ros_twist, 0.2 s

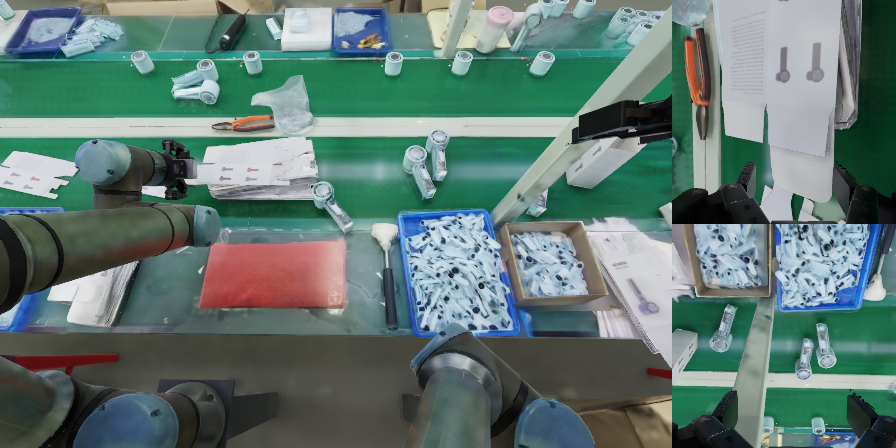R 379 -367 438, 49 0 -87, -1 100 -1, 88. L 572 401 94, 55 0 -84, -84 0 -55, 65. Camera 72 -5 767, 46 2 -89, 1 -100 -1

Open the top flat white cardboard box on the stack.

right_twist: {linear: {x: 0.000, y: 0.000, z: 0.000}, angular: {x: 0.00, y: 0.00, z: 0.00}}
right_gripper: {position: 0.088}
left_twist: {linear: {x: 0.001, y: 0.006, z: 0.010}, angular: {x: 0.00, y: -0.62, z: 0.01}}
left_gripper: {position: 0.065}
